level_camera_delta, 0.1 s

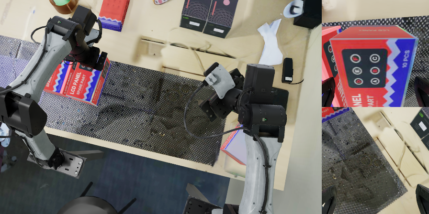R 148 748 163, -40 81 42, 71 -2 71, 97. L -255 913 300, -2 100 -4, 96 0 -29, 97. Camera 1035, 0 99 15, 100 0 0

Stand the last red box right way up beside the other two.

R500500500500500500501 L520461515510502492501
